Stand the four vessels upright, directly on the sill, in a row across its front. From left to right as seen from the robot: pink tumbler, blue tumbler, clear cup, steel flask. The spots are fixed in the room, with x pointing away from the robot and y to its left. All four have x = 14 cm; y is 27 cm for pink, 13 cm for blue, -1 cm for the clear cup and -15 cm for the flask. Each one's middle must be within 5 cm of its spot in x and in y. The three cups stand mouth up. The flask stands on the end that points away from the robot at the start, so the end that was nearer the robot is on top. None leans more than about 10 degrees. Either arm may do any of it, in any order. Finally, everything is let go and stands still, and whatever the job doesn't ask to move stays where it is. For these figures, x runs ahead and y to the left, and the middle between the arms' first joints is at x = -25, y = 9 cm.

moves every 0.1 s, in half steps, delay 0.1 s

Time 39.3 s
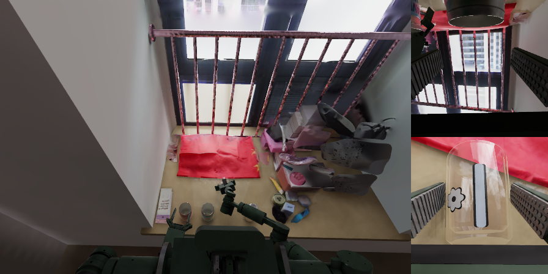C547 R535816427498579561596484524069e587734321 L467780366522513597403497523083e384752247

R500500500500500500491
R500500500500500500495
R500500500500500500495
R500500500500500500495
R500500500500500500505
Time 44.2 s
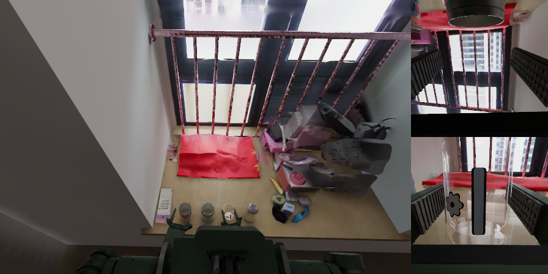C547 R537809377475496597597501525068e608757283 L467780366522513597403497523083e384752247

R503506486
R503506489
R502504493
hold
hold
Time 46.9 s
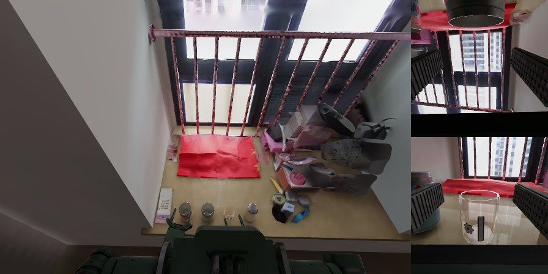C547 R540796363475496597597501525084e623757277 L467780366522513597403497523083e384752247

hold
hold
hold
hold
hold
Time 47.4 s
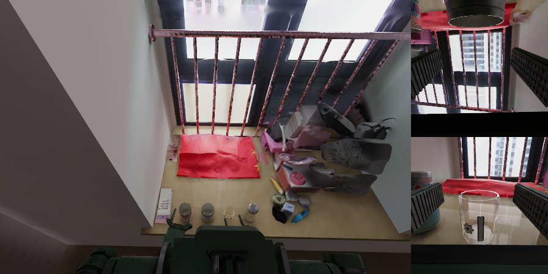C547 R540796363475497597597501525084e623757277 L467780366522513597403497523083e384752247

hold
hold
hold
hold
hold
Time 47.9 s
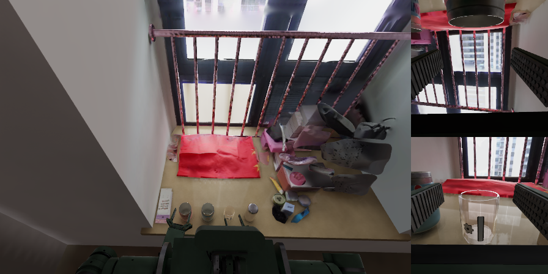C547 R540796363475496597597501525084e623757277 L467780366522513597403497523083e384752247

done
